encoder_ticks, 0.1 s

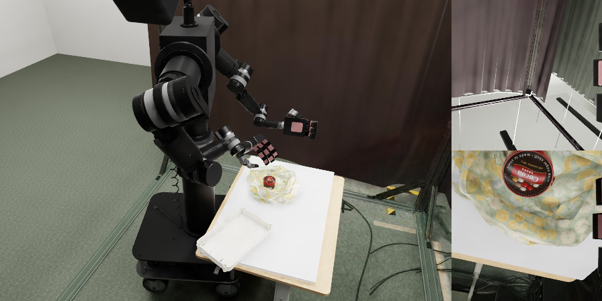R joints 114 -109 -145 -56 -134 -22 90, 375 94 146, -14 26 -96, 88 47 -1, 68, tips -28 90 162, -18 160 186, -23 185 163, -20 204 135. L joints 45 82 133 -12 -16 64 39, 610 337 279, 44 -13 89, -58 71 39, 69, tips -25 -97 159, -17 -168 178, -24 -191 154, -22 -209 125. Torso joints 11. Base. Camera 291 -1392 1244, -6 82 -56, 100 7 0
3341,812,397,1412,524,1794,3074,68,-28,90,162,-18,160,186,-23,185,163,-20,204,135,2563,2982,3565,1914,1863,2780,2486,69,-25,-97,159,-17,-168,178,-24,-191,154,-22,-209,125,11,0,0,2048

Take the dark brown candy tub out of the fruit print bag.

3341,812,397,1413,524,1794,3074,80,-29,90,162,-10,169,193,-15,194,170,-12,214,141,2563,2982,3567,1914,1862,2780,2486,80,-25,-97,159,-9,-176,184,-16,-199,160,-15,-217,130,11,0,0,2048
